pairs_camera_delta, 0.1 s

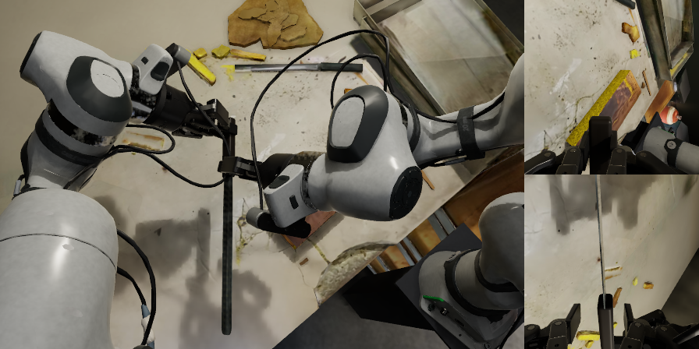R -54 -9 742, -67 -9 73, -70 -23 -67, 50. L -69 -85 767, 70 22 68, 71 -22 -67, 25. Camera 943, 0 -31 -95

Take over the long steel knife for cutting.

R: position x=-9 y=+0 z=+1 rotation rx=+0.2 ry=+0.0 rz=-0.5 | L: position x=+0 y=+0 z=+0 grip=-25
